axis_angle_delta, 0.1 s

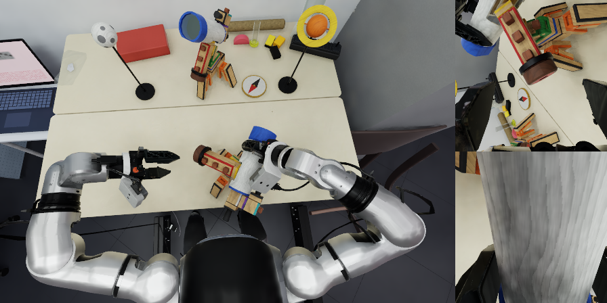R 279 -76 196, 38 43 -82, 29 79 54, 60. L 240 135 230, 10 -84 -54, -26 50 -83, 74. Camera 138 0 703, 27 -1 -96, -5 -100 0

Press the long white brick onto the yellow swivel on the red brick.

right position: -0.1 0.2 -0.1; rotation: 0.88 -0.48 0.01 0.6; gripper: 4.7
left position: 0.0 0.0 0.0; rotation: 0.01 -0.65 -0.76 0.1; gripper: 7.5
